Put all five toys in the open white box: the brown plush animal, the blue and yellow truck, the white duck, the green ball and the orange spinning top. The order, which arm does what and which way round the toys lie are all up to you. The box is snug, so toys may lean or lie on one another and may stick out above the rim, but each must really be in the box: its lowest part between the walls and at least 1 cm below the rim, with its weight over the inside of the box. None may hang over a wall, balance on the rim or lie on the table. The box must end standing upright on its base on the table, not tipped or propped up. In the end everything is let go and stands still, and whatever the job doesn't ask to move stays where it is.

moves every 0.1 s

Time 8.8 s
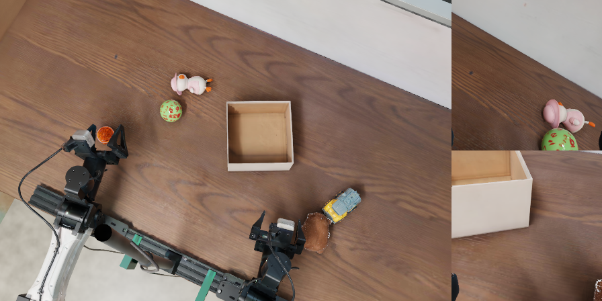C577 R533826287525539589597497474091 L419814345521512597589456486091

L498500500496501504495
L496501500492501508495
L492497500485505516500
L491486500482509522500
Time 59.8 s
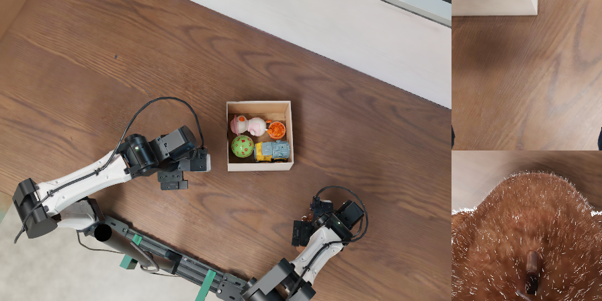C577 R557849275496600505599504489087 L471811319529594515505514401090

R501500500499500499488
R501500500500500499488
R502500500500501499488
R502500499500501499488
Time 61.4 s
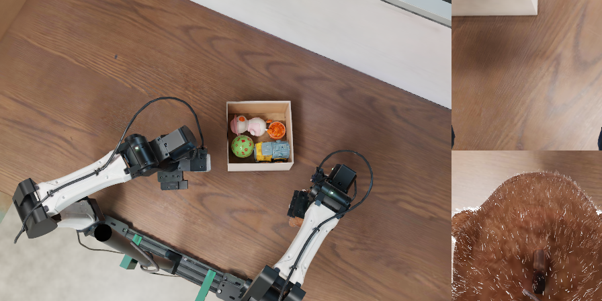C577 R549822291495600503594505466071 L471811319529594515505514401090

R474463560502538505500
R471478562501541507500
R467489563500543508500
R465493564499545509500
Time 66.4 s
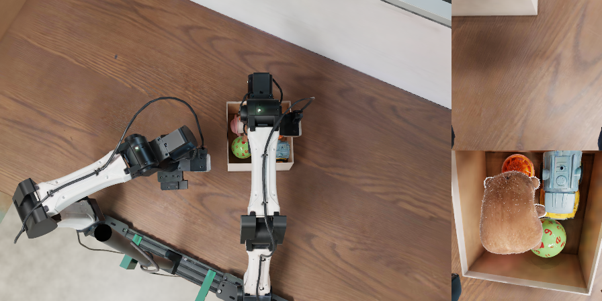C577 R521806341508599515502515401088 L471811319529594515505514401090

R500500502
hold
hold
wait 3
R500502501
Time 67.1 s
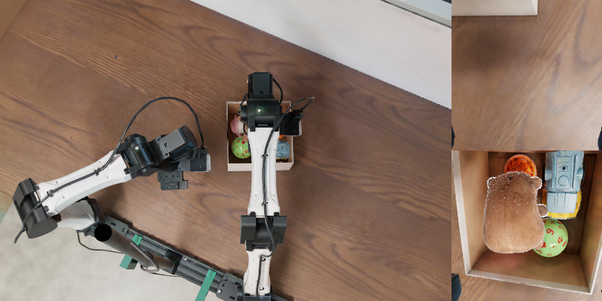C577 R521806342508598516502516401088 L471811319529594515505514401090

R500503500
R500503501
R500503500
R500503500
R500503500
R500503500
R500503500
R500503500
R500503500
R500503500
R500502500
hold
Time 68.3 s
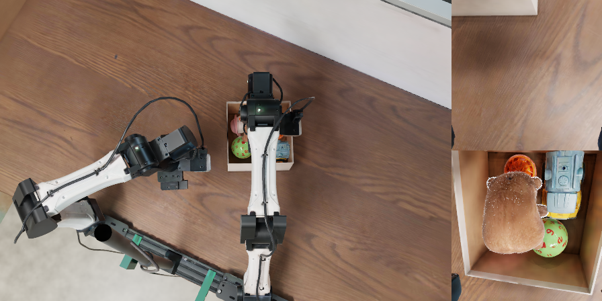C577 R521806342508598516502515401088 L471811319529594515505514401090

hold
hold
hold
hold
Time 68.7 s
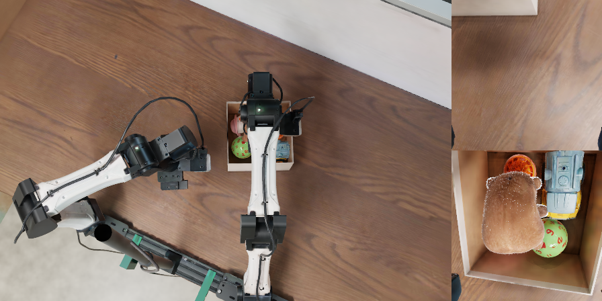C577 R521806342508598515502515401088 L471811319529594515505514401090

done
